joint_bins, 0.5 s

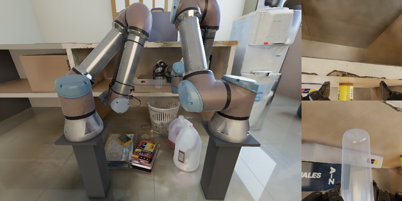R joints 95 -51 129 -238 -71 -6, 598 -33 119, 86 40 -31, -42 91 0, 54. L joints 33 -43 156 -233 -31 -55, 475 236 24, 87 24 -44, -27 96 0, 87. Camera -461 3 333, 92 3 -38, 2 -100 -1

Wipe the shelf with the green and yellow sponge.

127 118 141 125 126 129 40 128 128 128 128 128 128 255
